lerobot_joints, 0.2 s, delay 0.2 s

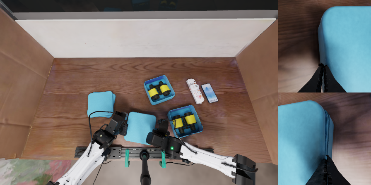R joints 71 61 32 -41 22 76, 137 -72 84, 47 16 -87, -12 -96 -24, 0. L joints -33 47 24 -37 6 -19, 173 126 77, 38 -34 -86, -30 -93 23, 0. Camera 65 28 898, 38 1 -93, 0 -100 -1
{"right_j1.pos": 70.8, "right_j2.pos": 60.6, "right_j3.pos": 32.0, "right_j4.pos": -40.7, "right_j5.pos": 21.8, "right_j6.pos": 75.9, "right_grip.pos": 0, "left_j1.pos": -33.3, "left_j2.pos": 47.1, "left_j3.pos": 24.2, "left_j4.pos": -37.4, "left_j5.pos": 6.4, "left_j6.pos": -19.0, "left_grip.pos": 0}

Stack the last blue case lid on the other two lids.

{"right_j1.pos": 71.3, "right_j2.pos": 57.4, "right_j3.pos": 44.2, "right_j4.pos": -50.9, "right_j5.pos": 20.2, "right_j6.pos": 75.5, "right_grip.pos": 0, "left_j1.pos": -33.8, "left_j2.pos": 46.2, "left_j3.pos": 37.8, "left_j4.pos": -49.3, "left_j5.pos": 10.4, "left_j6.pos": -18.3, "left_grip.pos": 0}
